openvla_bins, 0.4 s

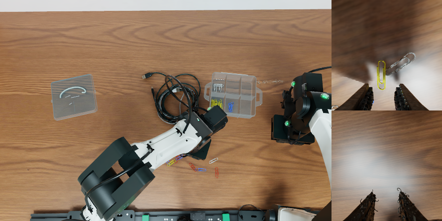R 332 77 795, 3 35 94, 99 12 -8, 17. L 79 125 884, 5 33 94, 94 30 -15, 17. Camera 897, -3 -34 -94

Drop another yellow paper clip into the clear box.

128 128 128 128 128 128 53 128 128 128 128 128 128 54
